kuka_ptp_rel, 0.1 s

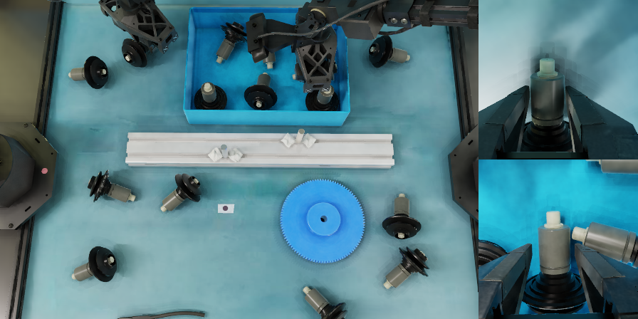R joints -30 22 12 0 57 -35, 212 -109 38, 0 0 -100, 100 7 0, 34. L joints 49 19 22 -1 50 -6, 283 215 21, 0 0 -100, -58 -82 0, 24. Camera -184 3 801, 27 3 -96, 1 -100 -2

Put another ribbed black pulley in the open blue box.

R: PTP_REL {A1 0.00, A2 -0.33, A3 -0.19, A4 0.01, A5 0.39, A6 -0.20}
R: GRIP(40.1)
L: GRIP(0.0)
